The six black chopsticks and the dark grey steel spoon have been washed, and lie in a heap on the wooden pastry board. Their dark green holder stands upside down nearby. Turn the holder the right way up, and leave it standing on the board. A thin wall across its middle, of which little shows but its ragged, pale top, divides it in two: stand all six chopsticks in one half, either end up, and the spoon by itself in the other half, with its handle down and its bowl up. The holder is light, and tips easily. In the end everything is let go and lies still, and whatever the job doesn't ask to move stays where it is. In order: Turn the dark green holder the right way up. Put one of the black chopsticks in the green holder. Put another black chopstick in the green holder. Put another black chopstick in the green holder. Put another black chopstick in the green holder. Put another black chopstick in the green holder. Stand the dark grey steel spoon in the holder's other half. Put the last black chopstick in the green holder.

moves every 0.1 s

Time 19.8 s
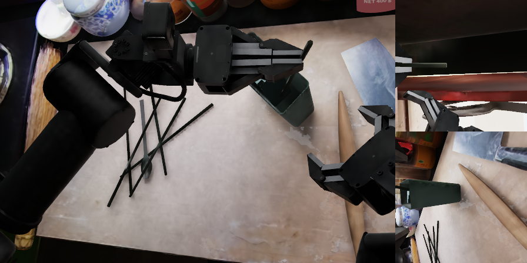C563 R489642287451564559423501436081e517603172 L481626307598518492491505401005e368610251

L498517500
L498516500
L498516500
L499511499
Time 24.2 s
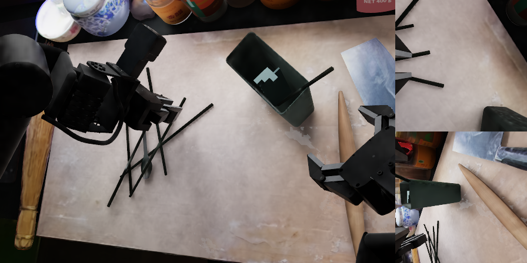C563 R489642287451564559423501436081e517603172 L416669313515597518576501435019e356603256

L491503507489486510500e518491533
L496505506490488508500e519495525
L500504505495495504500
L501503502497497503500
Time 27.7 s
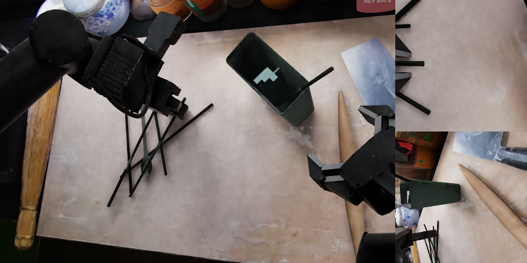C563 R489642287451564559423501436081e517603172 L415680316499600500588501453019e361592275

L498503500
L499503500
L499504500
L500500500
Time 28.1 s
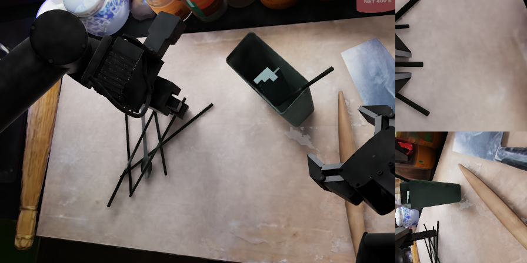C563 R489642287451564559423501436081e517603172 L414680316499600501588501453020e361592275

hold
hold
hold
hold
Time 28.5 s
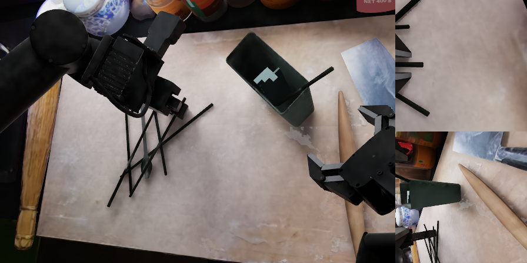C563 R489642287451564559423501436081e517603172 L414680316499600501588501453020e361592275

L500502499500500499480
L499503499500500499480
L499498498500500500490
L499493498499500500495
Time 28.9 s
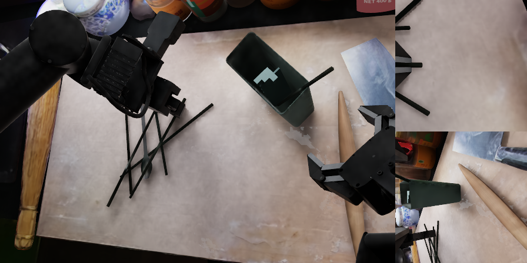C563 R489642287451564559423501436081e517603172 L415680316499600500588501453006e360592275

L499486499499500500495
L498480502501500500495
L499486502
L498495502
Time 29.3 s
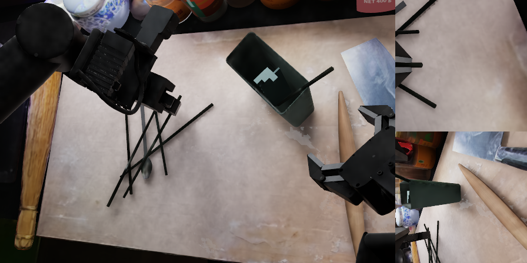C563 R489642287451564559423501436081e517603172 L415674316500600500588501453006e359590275

hold
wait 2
L500490501
L501481501
L508472501507506497495
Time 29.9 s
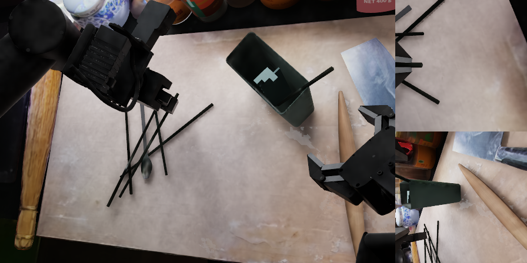C563 R489642287451564559423501436081e517603172 L415669316500600502587501451006e357590275

L513467500512511495495
L517469496513513493495
L517472495513513493495
L517473494512514492495e481491494
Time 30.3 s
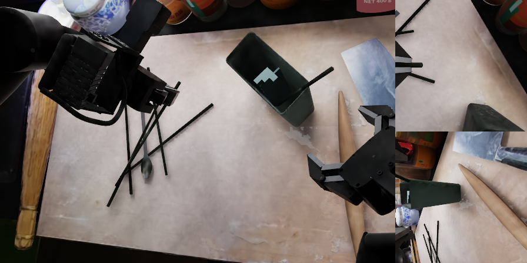C563 R489642287451564559423501436081e517603172 L422657315512597519577503437006e350588272

L517473495511514492495e482489495
L516472497512513492495
L518471497511513490495
L517472494510513490495
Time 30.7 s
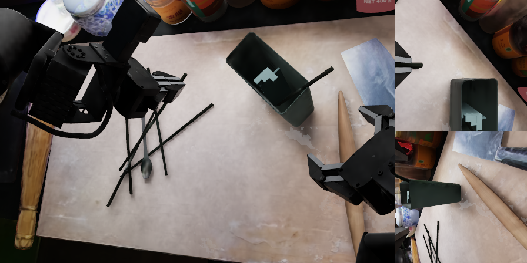C563 R489642287451564559423501436081e517603172 L430645314530590531564505423006e343584269

L516472495510513490495
L517472494510513489495
L517472495509513489495
L516473493508513489495
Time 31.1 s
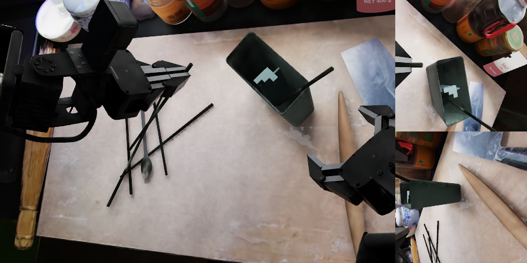C563 R489642287451564559423501436081e517603172 L438633312550579535549507413006e336579266

L516473494508513488495
L516474494507513488495
L515475493506513488495
L516475494505513487495
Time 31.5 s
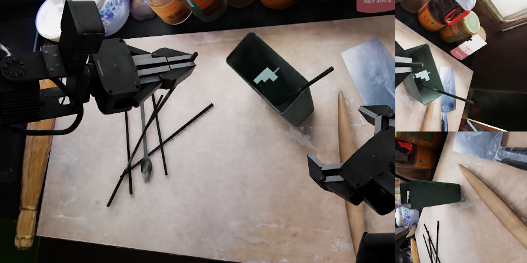C563 R489642287451564559423501436081e517603172 L445621310571564531533509406006e331575262

L515475494505513487495
L515476495504513487495
L515476496503512487495e499505494
L515476497503512487495e502509496
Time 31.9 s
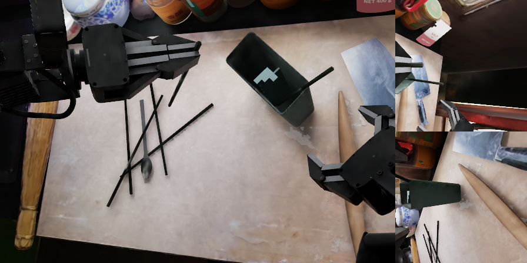C563 R489642287451564559423501436081e517603172 L452610308587546519515510402006e329574260

L517474495502512486495
L517475496501512486495
L518474497501513485495
L518474497500513485495
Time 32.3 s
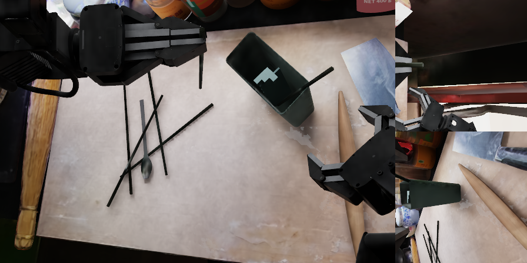C563 R489642287451564559423501436081e517603172 L459598306596527501498511401006e332578261

L518473497500512485495
L511484499500507491495
L504495501
hold
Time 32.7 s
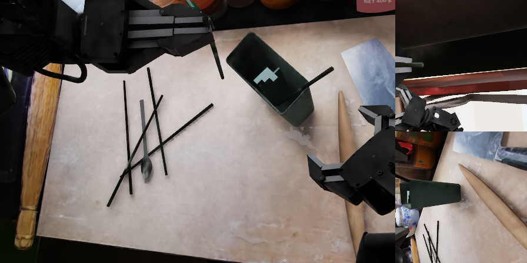C563 R489642287451564559423501436081e517603172 L462593305598516493491511401006e337582264

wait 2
L512499498
L524499496500500501495
L533497493
L537495492
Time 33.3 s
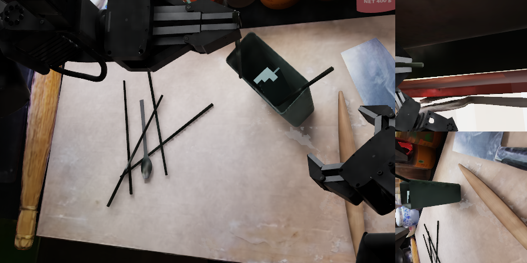C563 R489642287451564559423501436081e517603172 L472593304598518494492511401006e342585267

L534496492
L531507494500501501495
L529518496
L520515497e519516499
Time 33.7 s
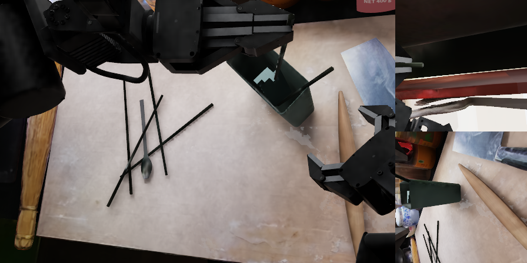C563 R489642287451564559423501436081e517603172 L484596302598519493491511401006e351590271

L507521500e510515492
L498531503
L496529502
L496529501
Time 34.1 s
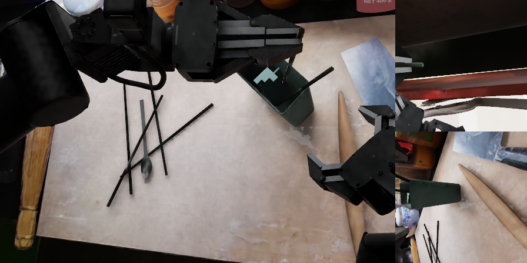C563 R489642287451564559423501436081e517603172 L484605304598518493491512401006e354594268

L496533503
L497528502
L497525501
L497525501
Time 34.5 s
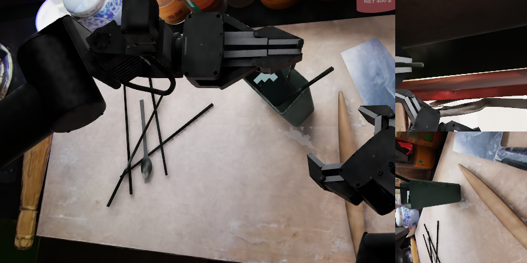C563 R489642287451564559423501436081e517603172 L482615305598518493491512401006e355596266

L497524501e505510490
L498519500e505509491
L498516501
L498516501
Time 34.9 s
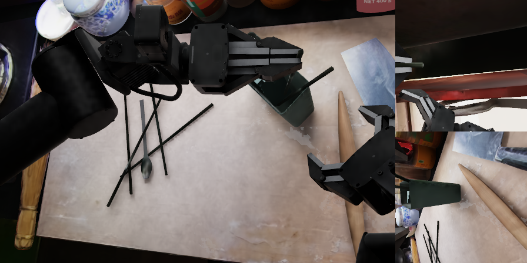C563 R489642287451564559423501436081e517603172 L481622306598518493491511401006e357599264

L499512500
L499510499
L499509499
L499509499
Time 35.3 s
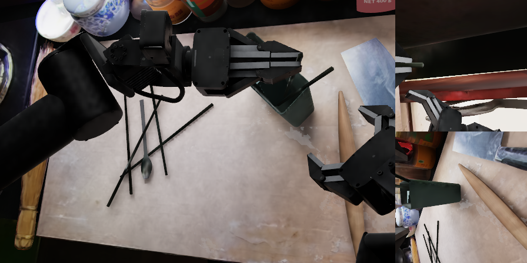C563 R489642287451564559423501436081e517603172 L481625307598518493491511401006e358600263

L500508499
L499507499
L499507498
L500506498
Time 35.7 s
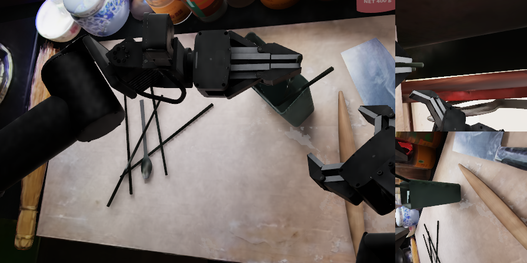C563 R489642287451564559423501436081e517603172 L480627307598518493491511401006e358600263

L500505498499500500515
L500503498499500500515
L500503498499500500512
L500502499
